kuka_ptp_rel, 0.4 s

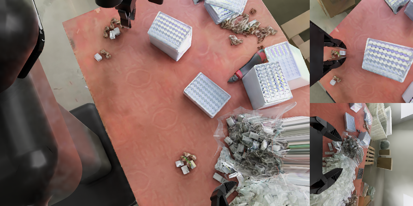R joints 30 -8 -22 -130 1 39 36, 367 -339 188, 79 21 -57, 25 -97 0, 94. L joints -7 36 -28 -99 -34 74 -71, 326 331 38, -5 -7 -100, -67 -74 9, 30. Camera 167 -207 952, 12 24 -96, 90 -44 0

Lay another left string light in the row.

L: PTP_REL {A1 0.03, A2 -1.95, A3 0.35, A4 3.30, A5 -0.01, A6 -2.23, A7 1.97}
L: GRIP(29.3)
